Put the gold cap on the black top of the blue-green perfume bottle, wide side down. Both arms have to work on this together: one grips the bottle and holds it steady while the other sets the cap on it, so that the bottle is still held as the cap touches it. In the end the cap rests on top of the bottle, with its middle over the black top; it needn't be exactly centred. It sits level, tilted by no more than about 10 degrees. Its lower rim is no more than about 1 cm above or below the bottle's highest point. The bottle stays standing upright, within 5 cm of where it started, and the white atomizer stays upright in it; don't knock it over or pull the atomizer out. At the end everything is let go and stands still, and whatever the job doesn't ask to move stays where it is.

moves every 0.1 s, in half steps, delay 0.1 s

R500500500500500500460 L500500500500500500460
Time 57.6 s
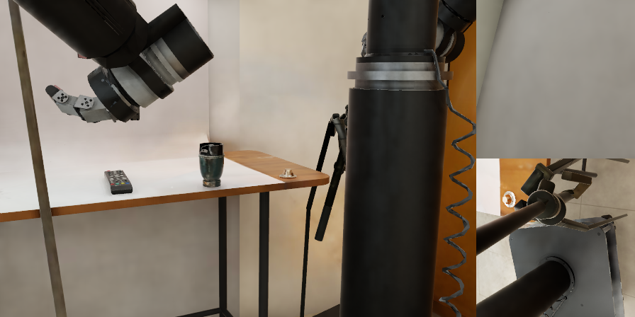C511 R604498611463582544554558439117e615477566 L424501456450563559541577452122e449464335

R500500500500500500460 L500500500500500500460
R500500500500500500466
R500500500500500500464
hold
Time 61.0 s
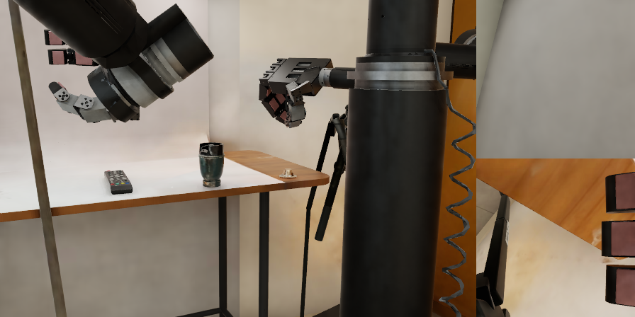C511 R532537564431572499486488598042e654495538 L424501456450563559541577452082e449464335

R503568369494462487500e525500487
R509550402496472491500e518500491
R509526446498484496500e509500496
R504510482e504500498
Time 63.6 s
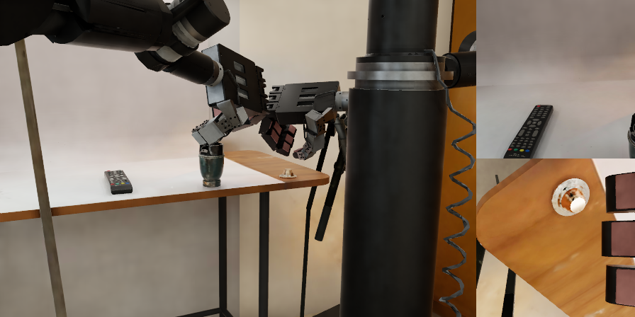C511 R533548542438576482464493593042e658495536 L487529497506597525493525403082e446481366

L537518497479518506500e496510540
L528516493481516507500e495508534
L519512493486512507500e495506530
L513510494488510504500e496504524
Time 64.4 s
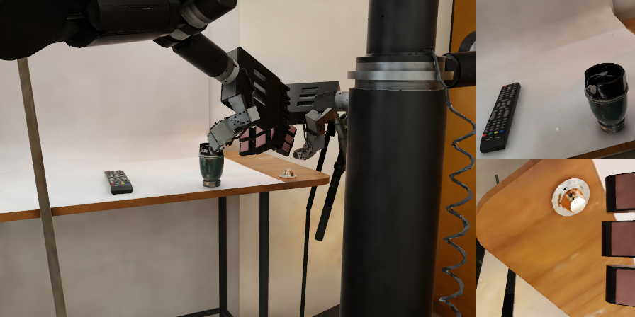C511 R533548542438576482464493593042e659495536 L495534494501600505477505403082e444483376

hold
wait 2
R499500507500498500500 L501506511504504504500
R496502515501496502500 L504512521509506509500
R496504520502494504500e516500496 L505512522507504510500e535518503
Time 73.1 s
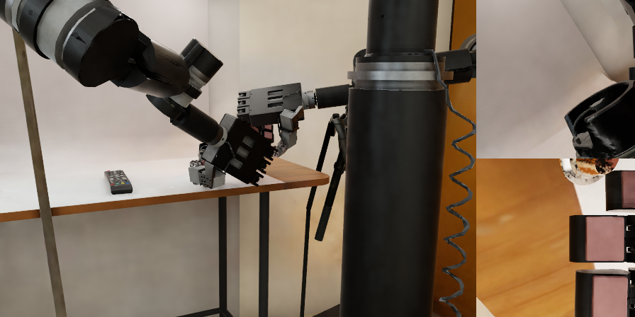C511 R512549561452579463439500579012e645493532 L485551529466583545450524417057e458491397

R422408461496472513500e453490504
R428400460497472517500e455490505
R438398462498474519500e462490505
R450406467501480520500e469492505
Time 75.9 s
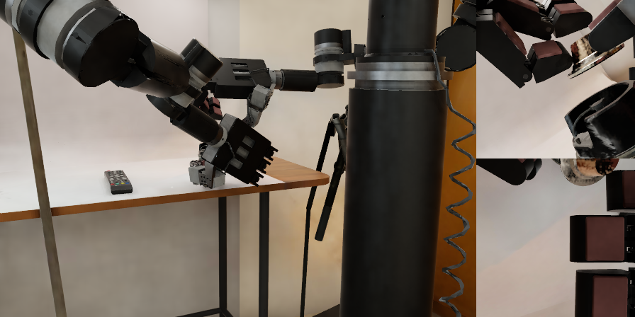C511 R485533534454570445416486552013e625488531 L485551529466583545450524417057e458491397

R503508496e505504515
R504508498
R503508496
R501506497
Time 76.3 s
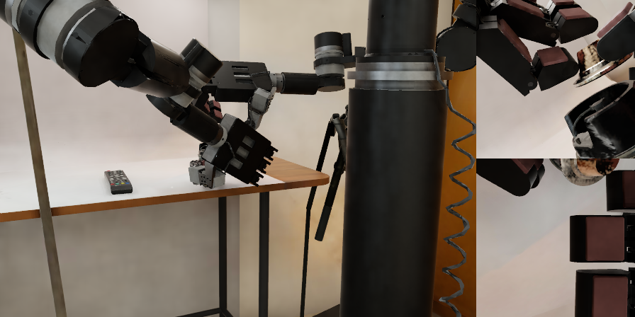C511 R486535533454570445416486552013e625488532 L485551529466583545450524417057e458491397

R501504497
R502504499
R500504500e501502515
R500504500e502502517
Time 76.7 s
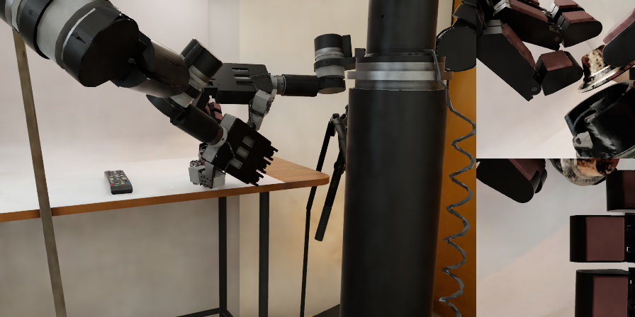C511 R486536532454570445416486553013e625488532 L485551529466583545450524417057e458491397

R500506500
R500506500
hold
R500504500
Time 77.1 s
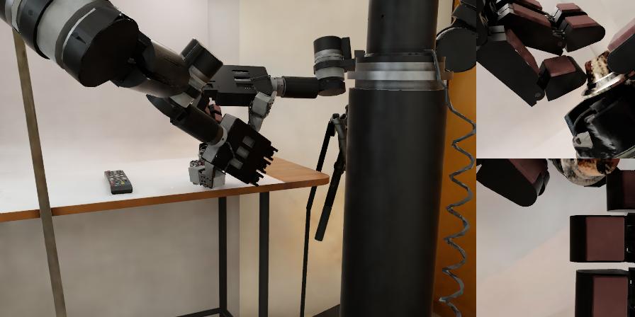C511 R486537533454570445416486552013e625488534 L485551529466583545450524417057e458491397

R500506500
R500504500
R500504500e500502513
R499504498e500502513
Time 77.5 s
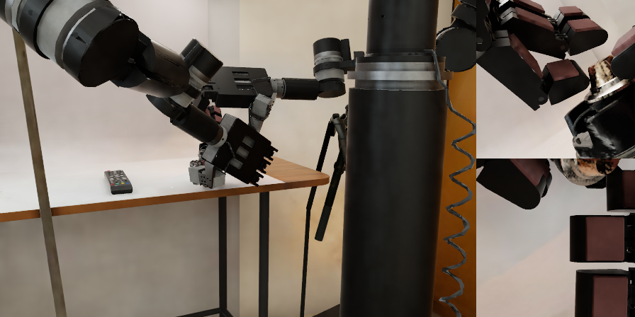C511 R486538532454570445416486553013e625488534 L485551529466583545450524417057e458491397

R500504500
hold
hold
hold
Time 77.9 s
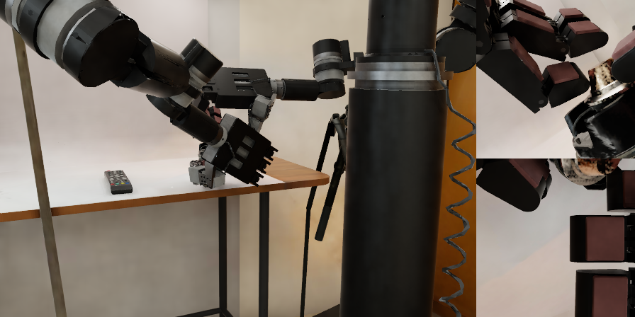C511 R486538532454570445416486552013e625488535 L485551529466583545450524417057e458491397

hold
R500500500500498500530
R500500500500498500530
R500500500500500500508
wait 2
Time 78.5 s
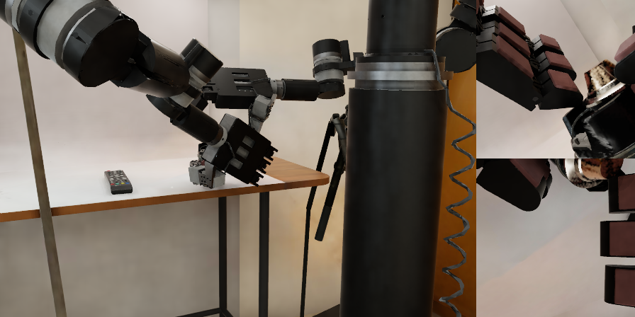C511 R486538533454570445416486552042e625488536 L485551529466583545450524417057e458491397

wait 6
R500488500 L501500497500500500522
R500476500 L500500496500500500522
R501474502 L500500496500500500506
R501474502 L500500496
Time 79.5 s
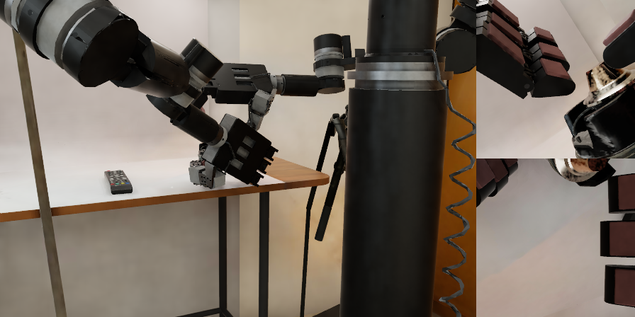C511 R486534532455570444416487552042e626489536 L485551528467583545449524417080e458491396

R500472500 L499500494
R500476500 L509498491
R501480502 L521498487
R502482504e506504517 L524498486
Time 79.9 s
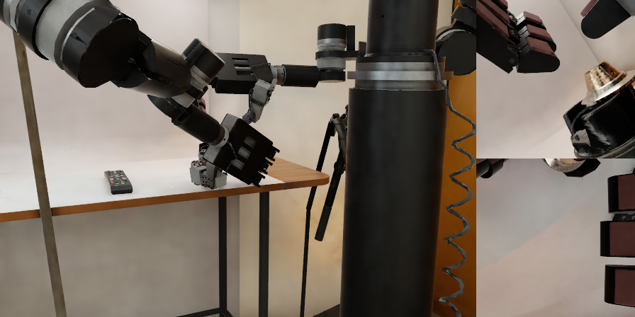C511 R486529532455570444416486552042e628490538 L487551527466583545450524417079e459491394

R502482504e506502517 L522496487
R500484504 L521496487
R499484503 L519498488
R501486502 L517498489
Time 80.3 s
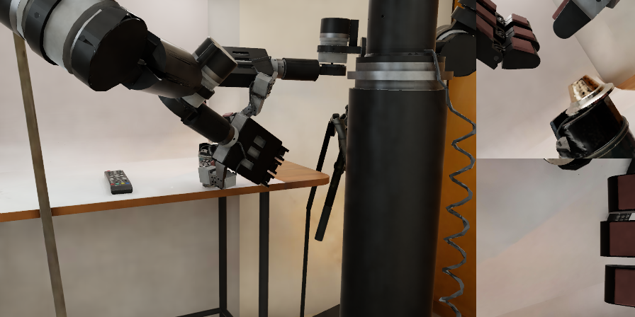C511 R486526533455570444416486552042e629490540 L491551524466583545449524417079e462492392

R501488502 L515498490
R501490502 L514498493
R500494500 L509500496
R502488504 L509490496496496496500
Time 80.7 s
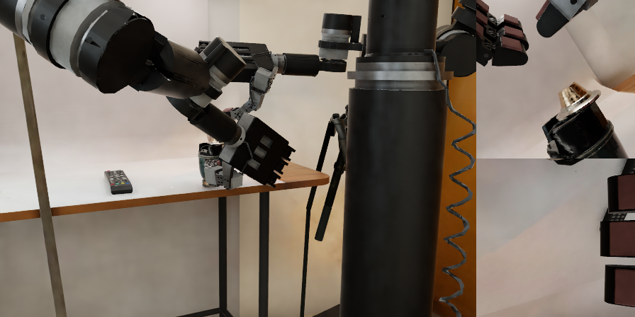C511 R486524533455570445416486552042e629490540 L494550522466583545450524417079e465492390

R504478507 L512480492491494491500
R504476509 L516476492491494491500e521504489
R504476509 L514476493491492491500
R504478509 L514478493494494492500
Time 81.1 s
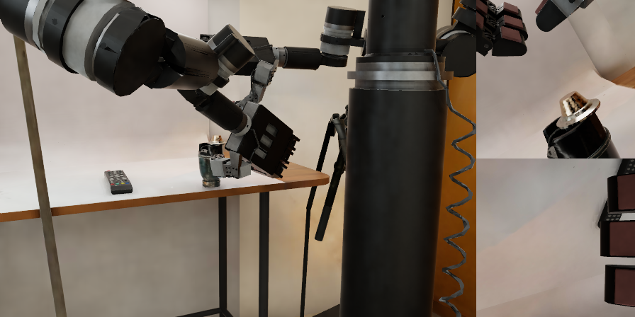C511 R487519535455570444416486552042e630490539 L497546520470588536456521413079e468493388

R503488505 L507488496
hold
hold
hold
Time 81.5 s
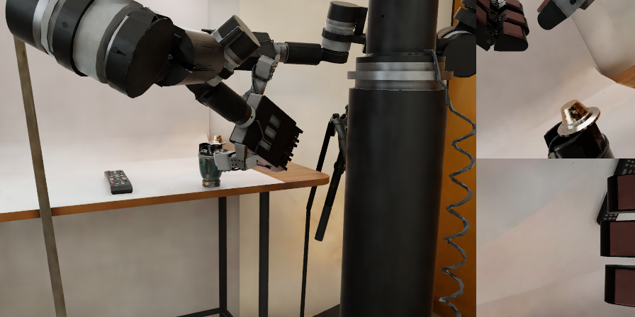C511 R488517536455570445416486552042e630490539 L498545520472589535457521412079e471493387

hold
hold
hold
hold
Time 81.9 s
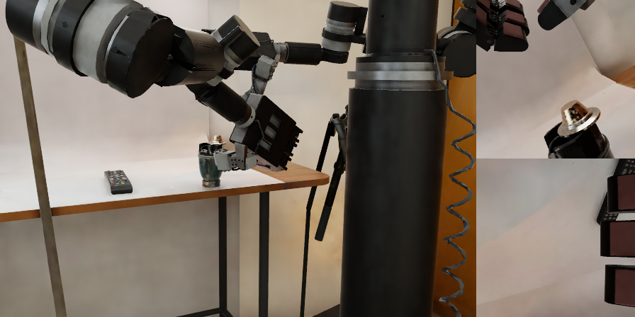C511 R488517536455570445416486552042e630490539 L498544520472589535457521412079e471493387

hold
hold
hold
hold
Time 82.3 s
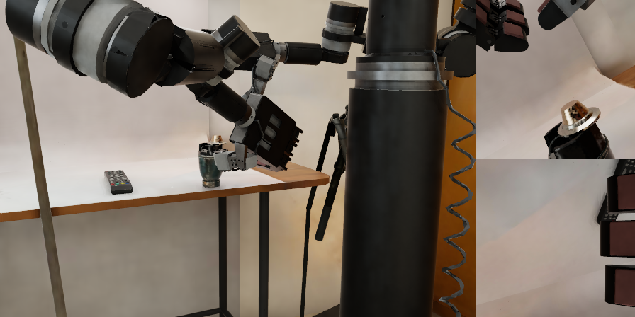C511 R488517536455570445416486552042e630490539 L498544520472589535457521412079e471493387

hold
hold
hold
hold
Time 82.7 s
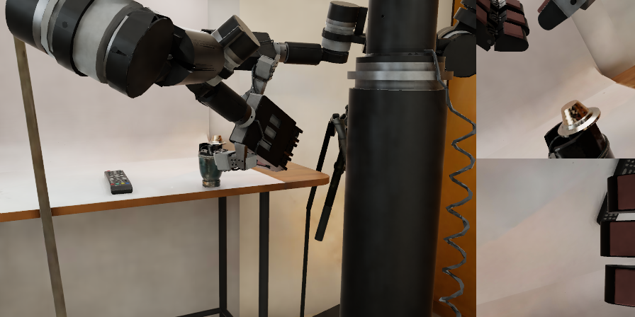C511 R488517536455570445416486552042e630490539 L498544520472589535457521412079e471493387

done
